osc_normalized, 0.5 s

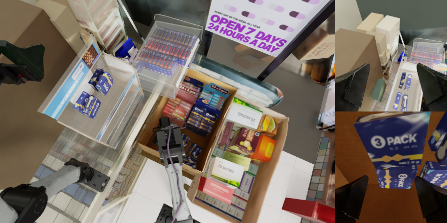R 288 -2 34, -2 1 -100, 0 -100 -1, 87. L 256 315 875, 94 33 -8, 34 -94 0, 87. Camera 159 -87 1228, 27 13 -95, 43 -90 0

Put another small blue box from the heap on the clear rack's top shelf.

[-0.012, -0.001, -0.081, -0.004, 0.003, 0.003, -1.00, 0.000, 0.000, 0.000, 0.000, 0.000, 0.000, -1.00]
